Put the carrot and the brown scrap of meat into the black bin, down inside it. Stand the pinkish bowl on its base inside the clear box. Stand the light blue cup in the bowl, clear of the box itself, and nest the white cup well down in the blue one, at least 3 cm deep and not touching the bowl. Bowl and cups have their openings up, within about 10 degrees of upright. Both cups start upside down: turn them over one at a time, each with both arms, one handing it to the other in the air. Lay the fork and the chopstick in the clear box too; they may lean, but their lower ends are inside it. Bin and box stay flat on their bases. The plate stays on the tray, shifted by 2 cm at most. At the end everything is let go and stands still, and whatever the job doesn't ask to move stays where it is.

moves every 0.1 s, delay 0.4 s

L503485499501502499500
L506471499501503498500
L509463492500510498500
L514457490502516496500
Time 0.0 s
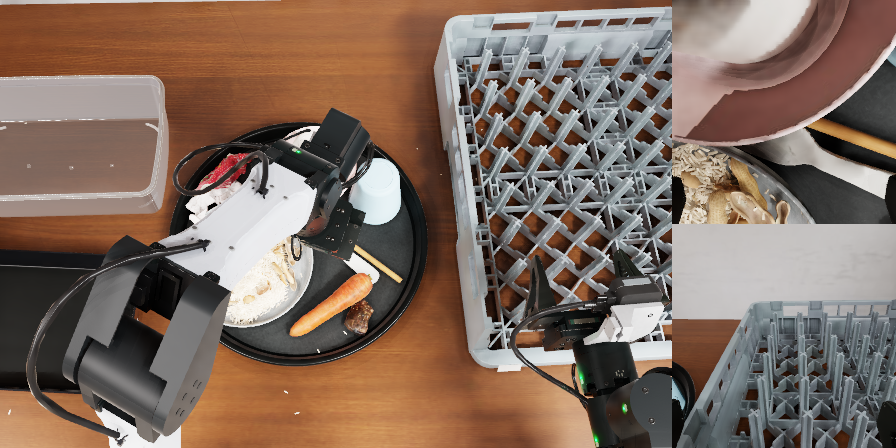C569 R568676306491506599600503509094 L490713327497599517594509467094

L515462480500521496500
L513472470497523497500
L510482479497518497500
L509487477497518498488
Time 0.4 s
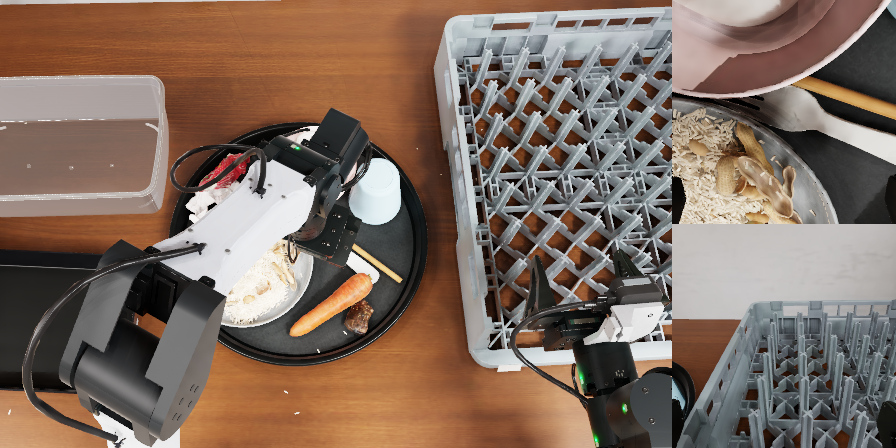C569 R568676306491506599600503509094 L489710323494599512593510463094

L508489473496519498488
L510490466495522498475
L512491467496522497480
L510494476497517498490
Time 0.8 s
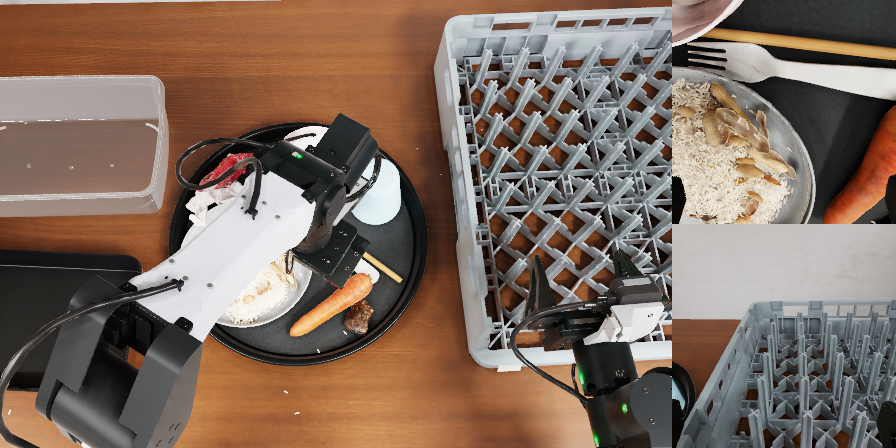C569 R568676306491506599600503509094 L491703316497600509585508448094

L508498479497515498481
L507500481497514498481
L506500481497514498491
L506498487498510497500
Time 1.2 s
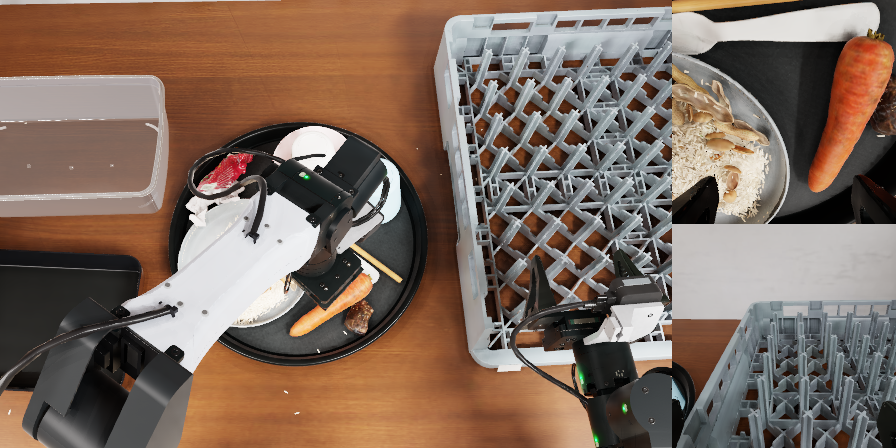C569 R568676306491506599600503509094 L493702306497600504572505430063

L505500491499507497500
L505501493500504497500
L505503493500503498500
L506503495501502497500
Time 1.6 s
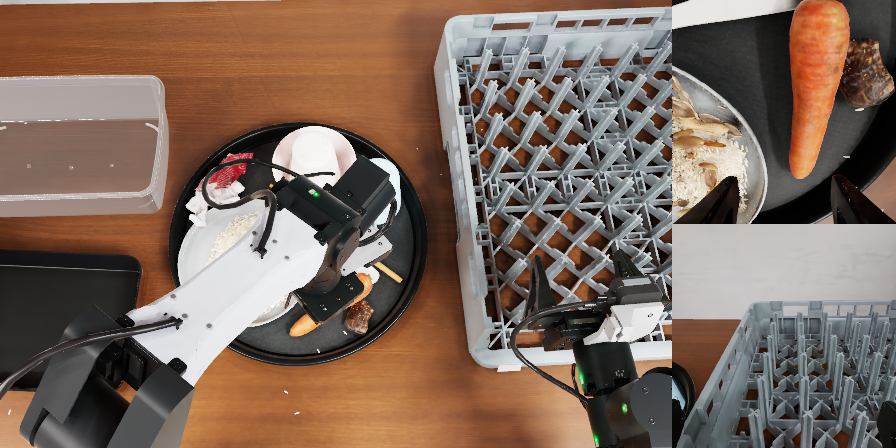C569 R568676306491506599600503509094 L494703300496600500562502422044

L505503496501502497500
L505504496
L505501497500501497500
L505498497
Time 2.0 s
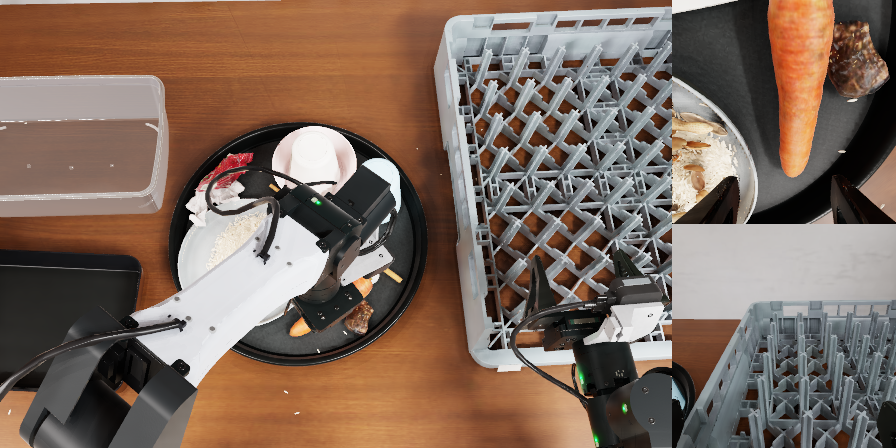C569 R568676306491506599600503509094 L494705298496600499559501419044

L505497498
L505497498
L505497498
L505497498
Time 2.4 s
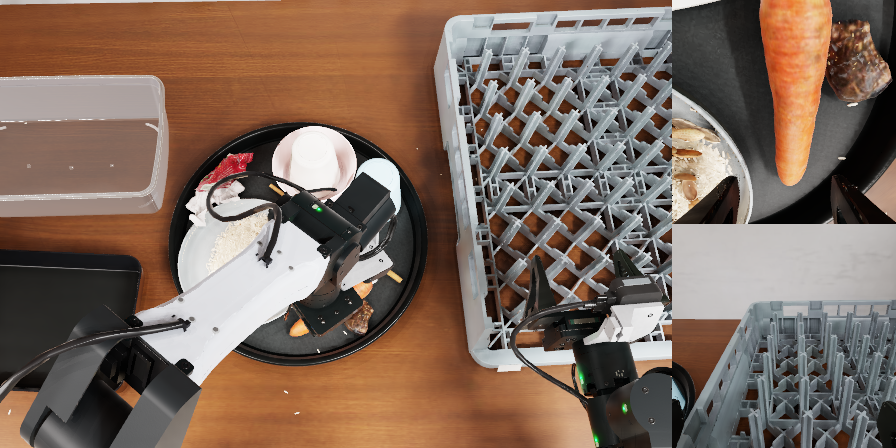C569 R568676306491506599600503509094 L494707298496600499559501419044

L504497498
L504497498
L503497499
L503497500
L502497500
L502497500
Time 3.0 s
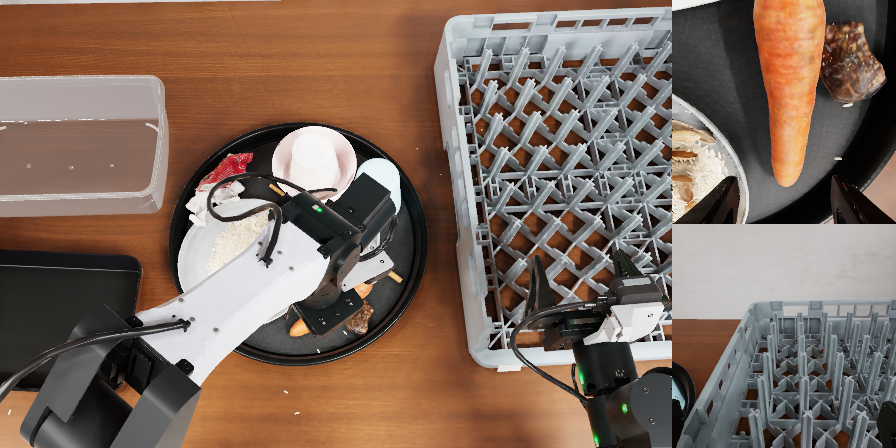C569 R568676306491506599600503509094 L494707297497600498559500419044

L502497500
L502497500
L502497500
L502498500
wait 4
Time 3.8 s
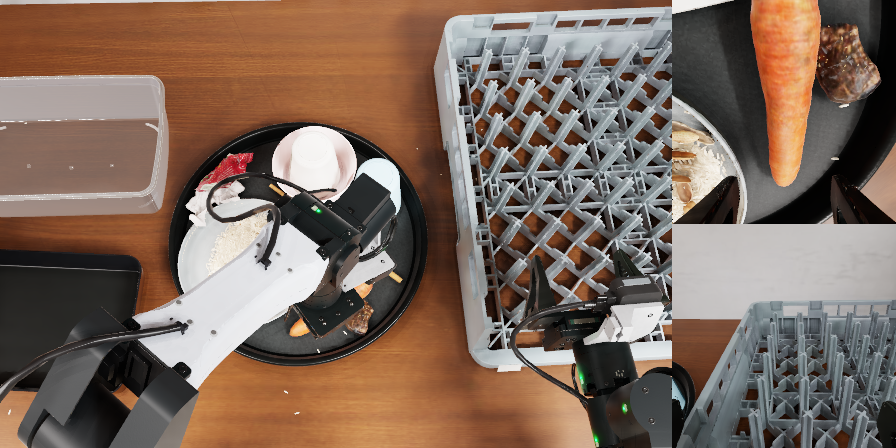C569 R568676306491506599600503509094 L495707297498600499559500419044

L502508502
L504516503500501500500
L503522502
L501525499498501502500
L499525497497501503500
L498520497497501503500
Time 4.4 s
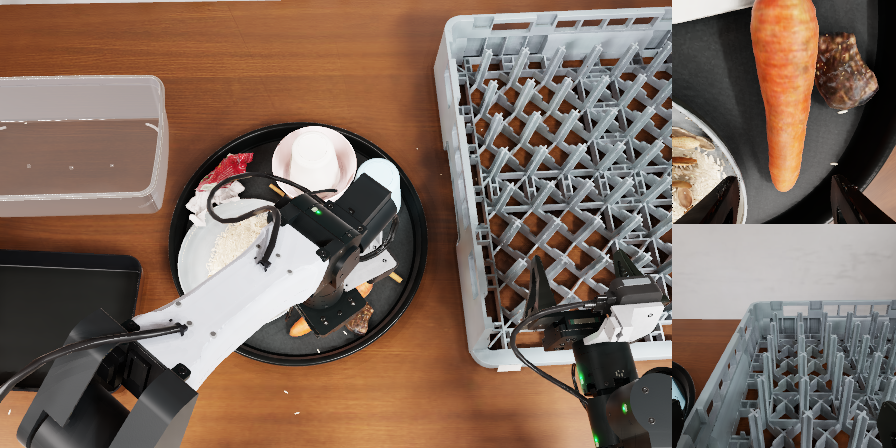C569 R568676306491506599600503509094 L496707298500600500558500419044

L498517498497500503500
L497517498497500503500
L497518498497500503500
L496518497497500503500
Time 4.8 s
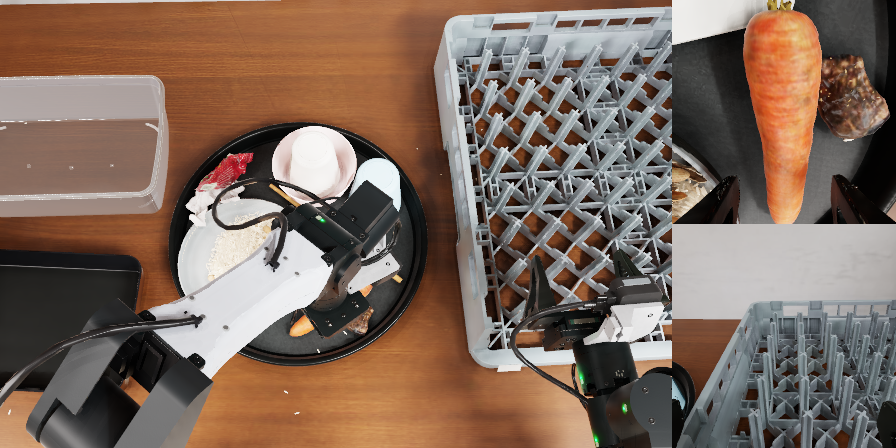C569 R568676306491506599600503509094 L497712299501600502557501418044

L496517498497500503500
L497515498497500503500
L497512498498500503500
L497510498498500503500
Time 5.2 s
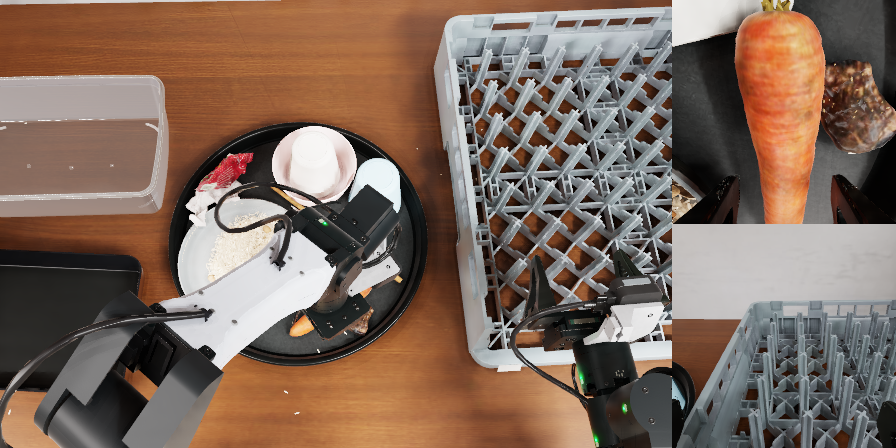C569 R568676306491506599600503509094 L497715299501600501557501418044

L496509498498500503500
L497508498498500503500
L496509498498500503500
L497508499498500503500
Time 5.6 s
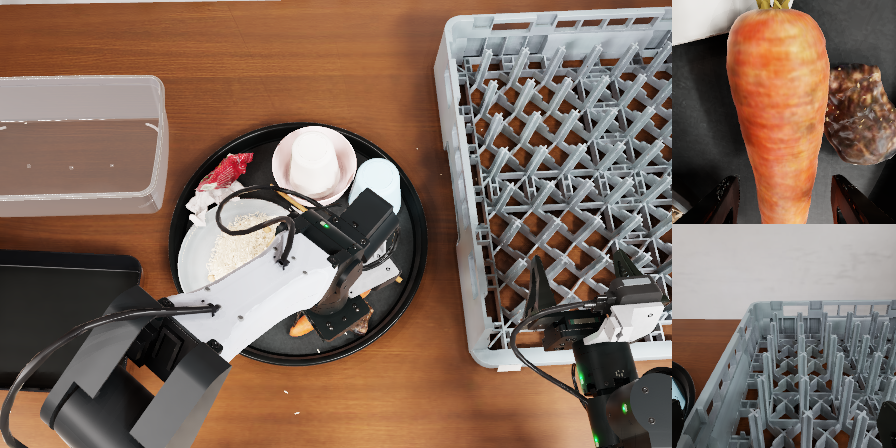C569 R568676306491506599600503509094 L497717299501600501557500418044

L496508499498499503500
L497508499498499502500
L497508499498500502500
L497508499498500503500
L496508499498500503500
L496508499498499503500
L496508499498499503500
L496508499498499503500
L496508499498500503500
L496508499498500503500
L497506499
L497505500
L497505500
L497505500
L497505500
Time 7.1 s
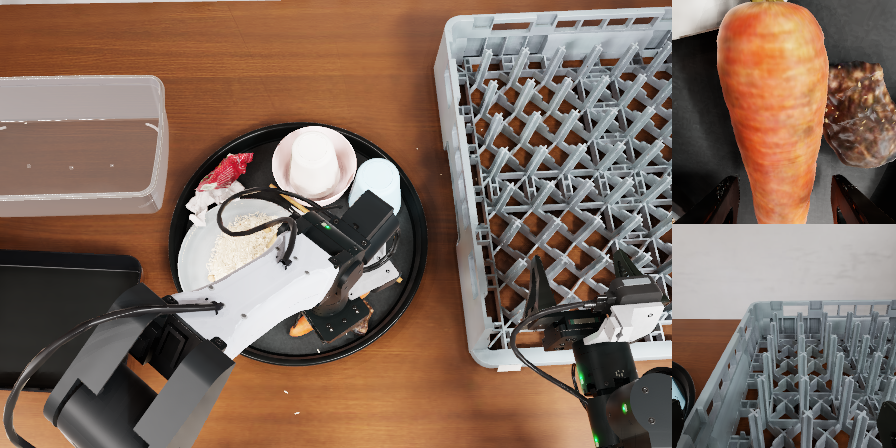C569 R568676306491506599600503509094 L497718298500600500557500418044

L497505500
L498504500
L498502501
hold
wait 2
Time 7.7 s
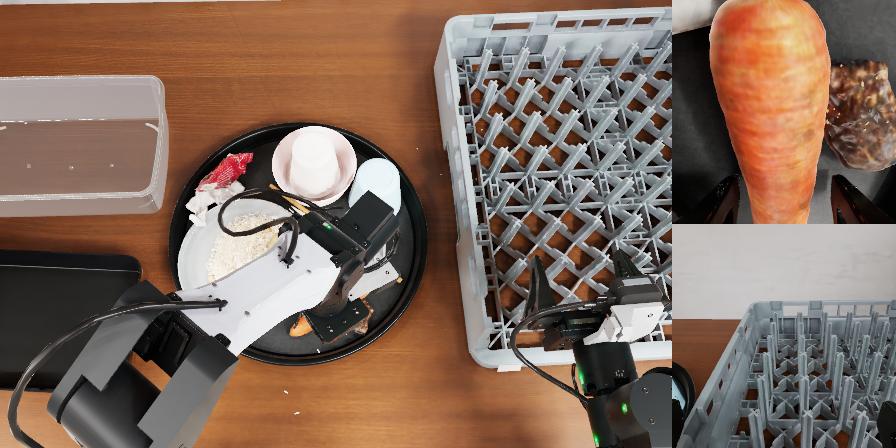C569 R568676306491506599600503509094 L497719298499600499557500418044

L499500501500499500495
L499500501500499500495
L500500501500500500492
L500500501500500500492
L499500501500500500492
L499499501500500500492
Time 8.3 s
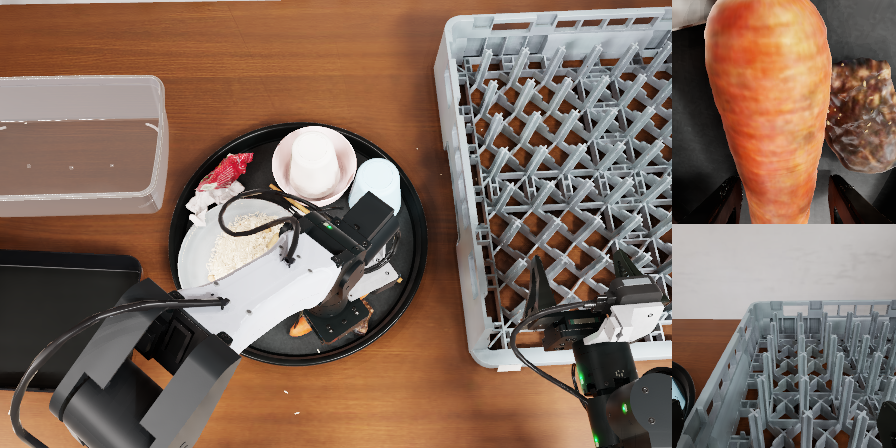C569 R568676306491506599600503509094 L497719298499600499557500418041

L500499501500500500492
L500499501500500500492
L500499501500500500492
L500499501500499500495
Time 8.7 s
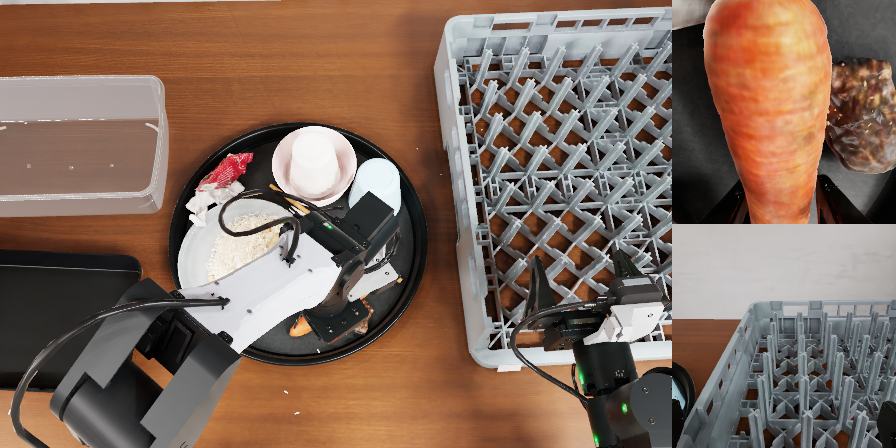C569 R568676306491506599600503509094 L497719298499600499557500418029

L500499501501500500495
L500499502501500500506
hold
L503482505502499498500
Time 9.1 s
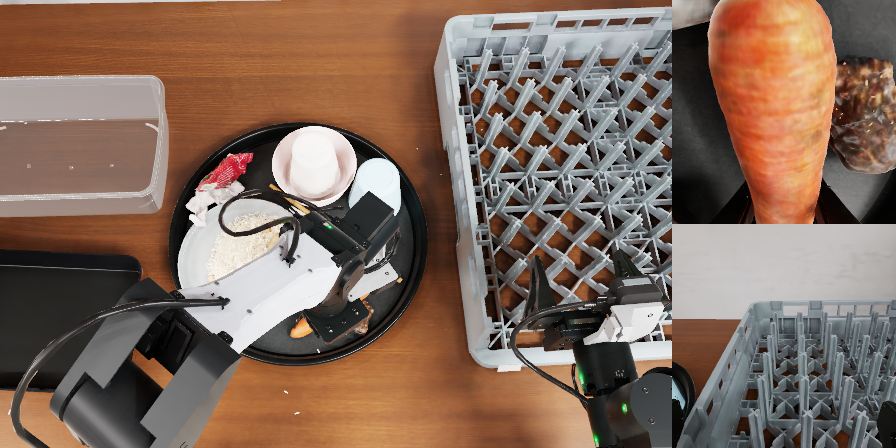C569 R568676306491506599600503509094 L497719298499600499557500418024

L506465509504499497500
L507447510505500496500
L510433514508500494500
L492433513508500494500
L473439512508499495500
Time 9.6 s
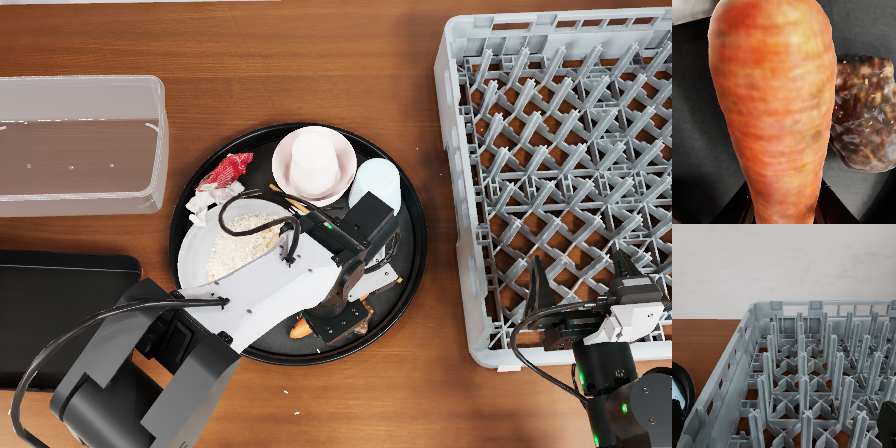C569 R568676306491506599600503509094 L496719297497600497557499418024

L462463506505500497500
L461482504504500497500
L461498497501502499500
L467504493
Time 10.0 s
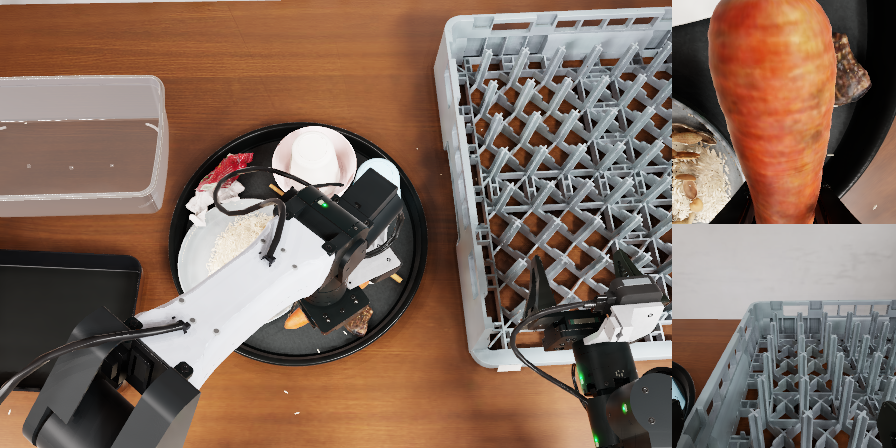C569 R568676306491506599600503509094 L494703297497600498557500418024

L467500495
L464495498502503499500
L458493499503502498500
L467493499503503499500
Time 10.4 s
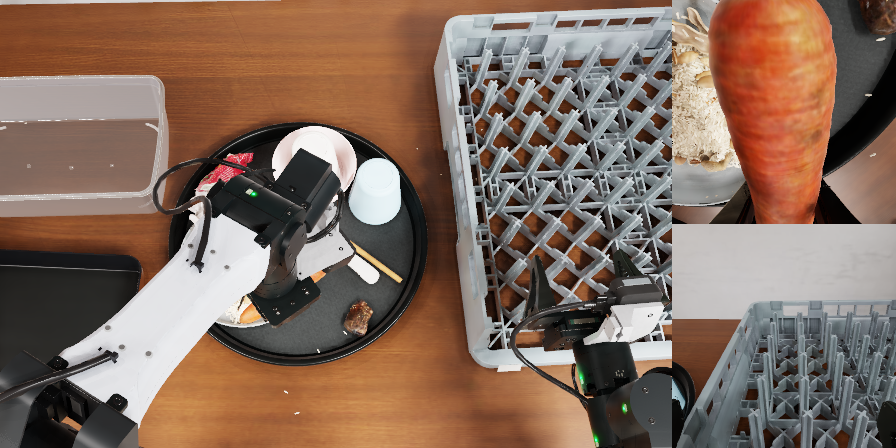C569 R568676306491506599600503509094 L481699298498600498559499419024

L467494497503503499500
L464495496503503499500
L457495496503503499500
L469495497503504499500
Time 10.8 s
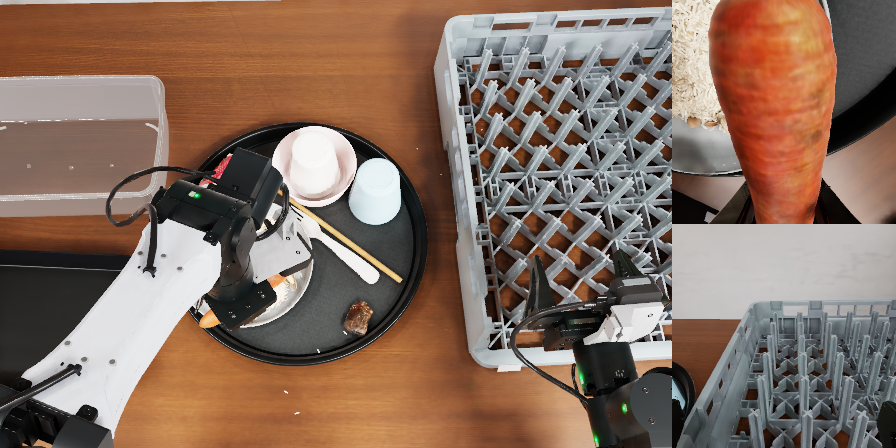C569 R568676306491506599600503509094 L469699297498600497559499419024

L469496497502505500500
L465497497502504500500
L457497497502503500500
L470497497502504500500
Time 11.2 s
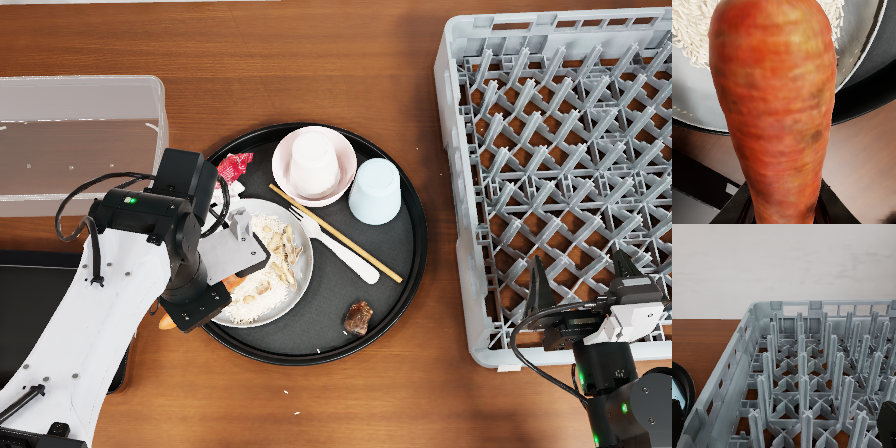C569 R568676306491506599600503509094 L456699297499600498560499420024

L470497496502505500500
L466497496502504500500
L458497496502503500500
L470497498502504500500
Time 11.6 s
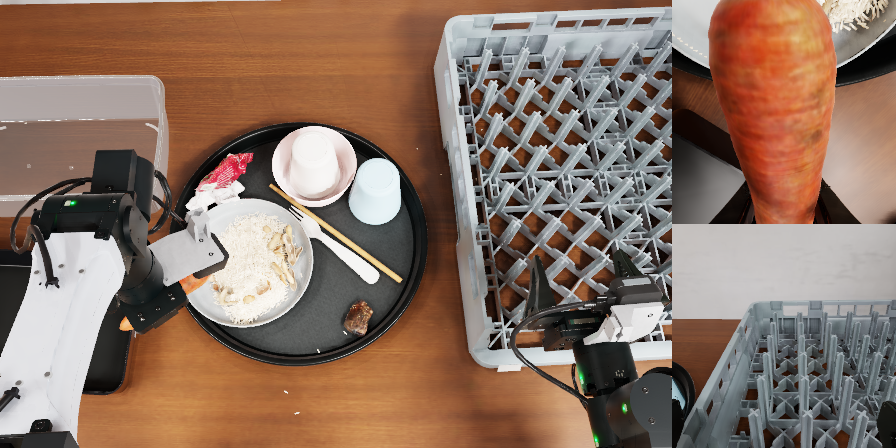C569 R568676306491506599600503509094 L445699296499600497560498420024

L469497500502504500500
L464496502502504500500
L456494504503503500500
L466492507504504501500
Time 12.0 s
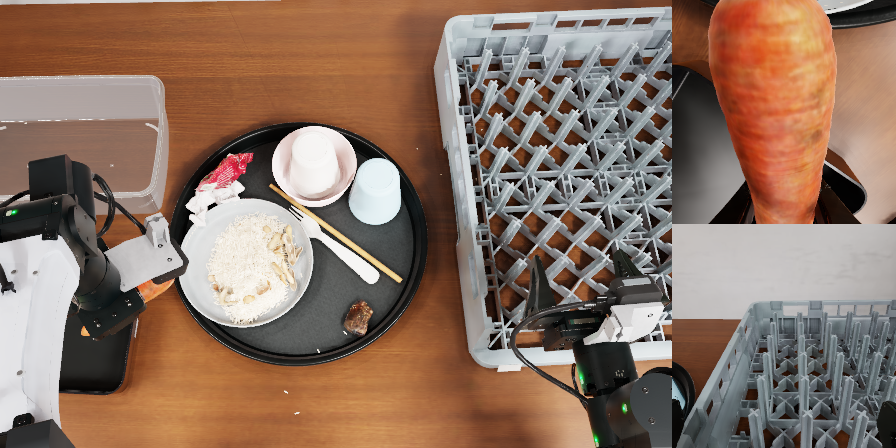C569 R568676306491506599600503509094 L433699294499600496559498420024

L466492507505504501500
L462493506504503501500
L454493505504502501500
L465493506504503501500
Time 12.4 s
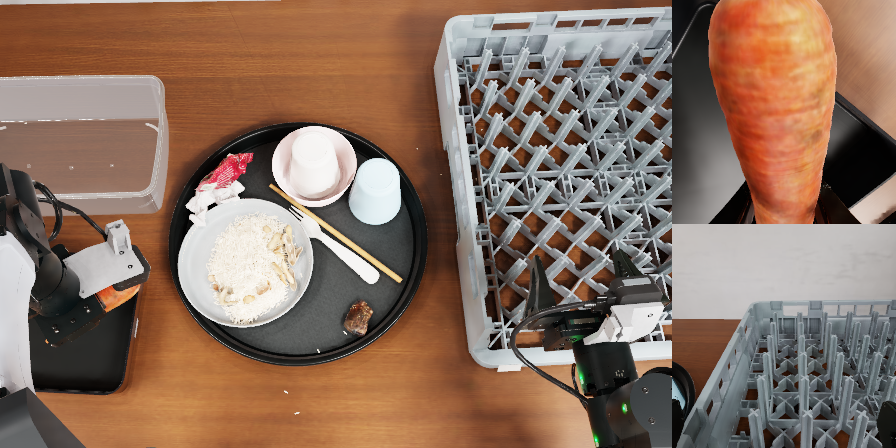C569 R568676306491506599600503509094 L422700292501600494559495419024

L465493505504503502500
L461494505504503502500
L453495503504502502500
L463495504504502502500
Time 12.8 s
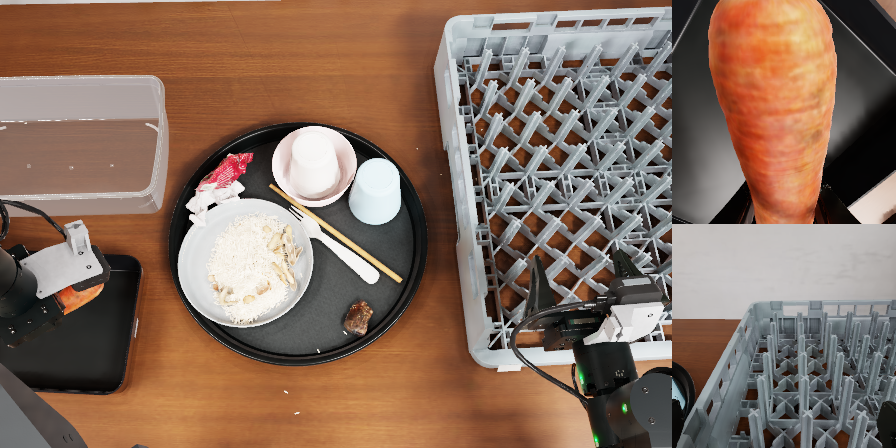C569 R568676306491506599600503509094 L411700292502600495559495419024

L471507504503503502500
L476518505503503502500
L478524503
L486519498
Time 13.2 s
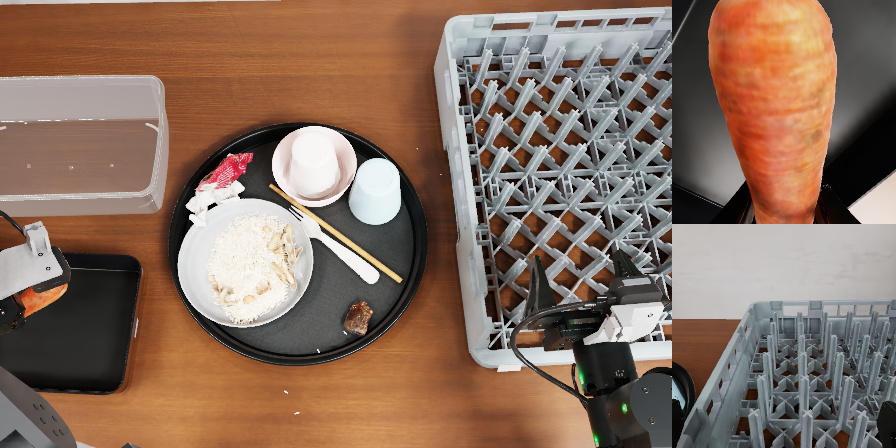C569 R568676306491506599600503509094 L399701292502600495558495419024

L495518496
L498518496
L500519497
L500517496
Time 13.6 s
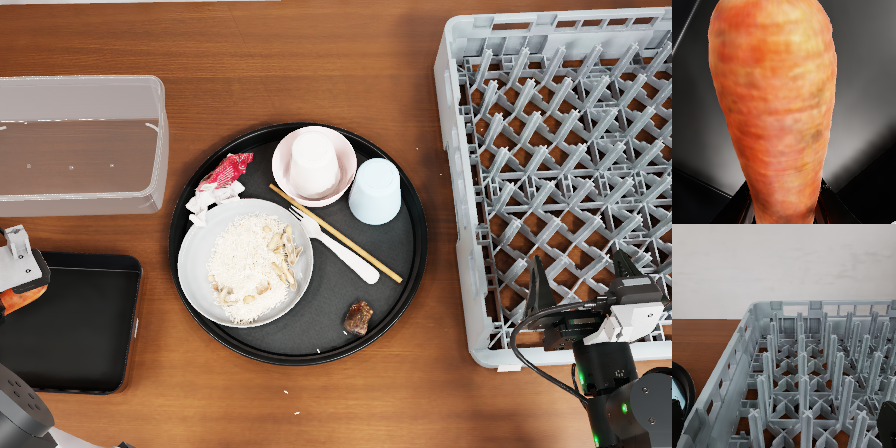C569 R568676306491506599600503509094 L392707294499600498556499417024

L500513496
L500510496
L500509496
L499510497
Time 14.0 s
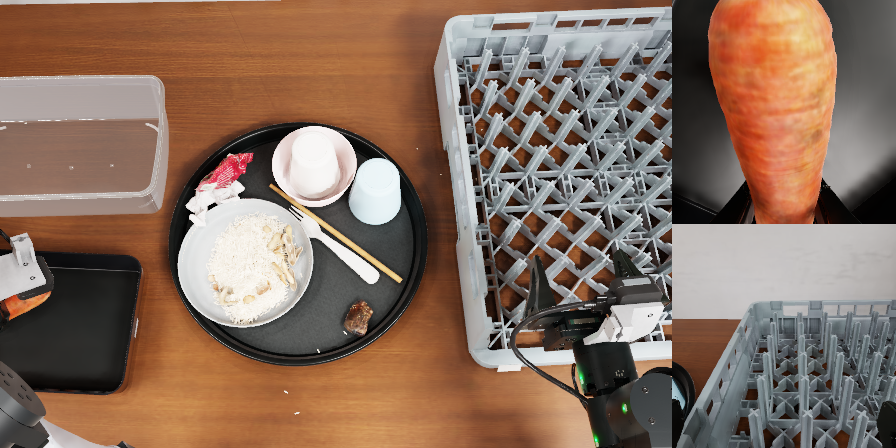C569 R568676306491506599600503509094 L391713294499600498555499417024

L499510497
L500509496
L500505496
L499503496
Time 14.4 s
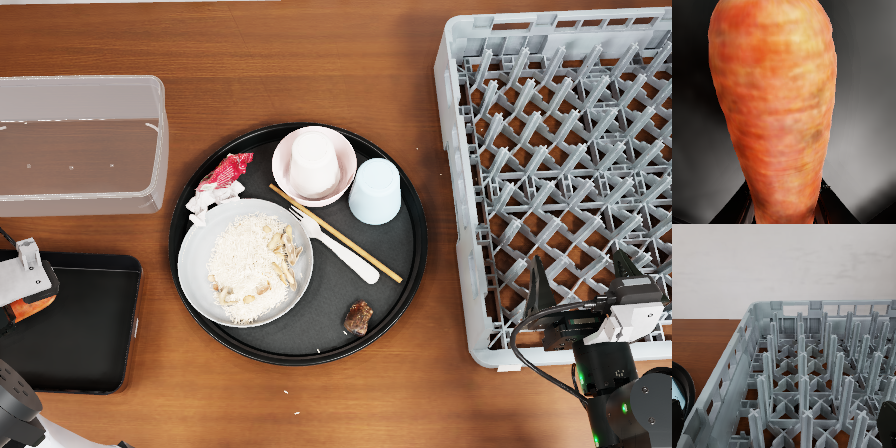C569 R568676306491506599600503509094 L391716294500600498555499417024

L499502497500498500527
L499502497500498500527
L499501497500499499515
L499501497
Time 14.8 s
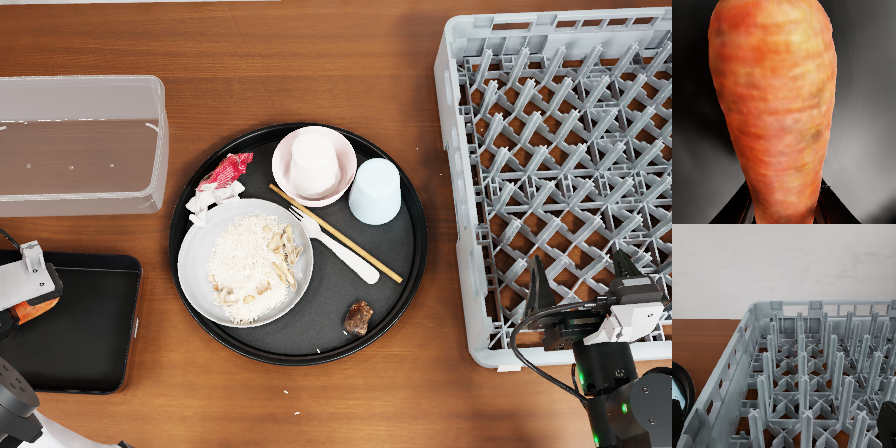C569 R568676306491506599600503509094 L391718294500600498555498417024

L499501497
L498501498
L498501498
L499501498
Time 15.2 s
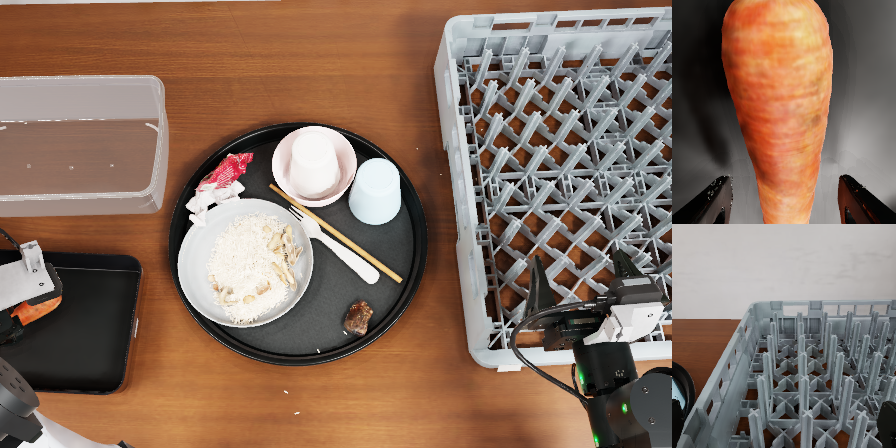C569 R568676306491506599600503509094 L391718294500600498555498417050

L499501498
L499501498
L499501498
L499501498
L499501498
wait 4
L498481503502500502500
L495461506504500504500
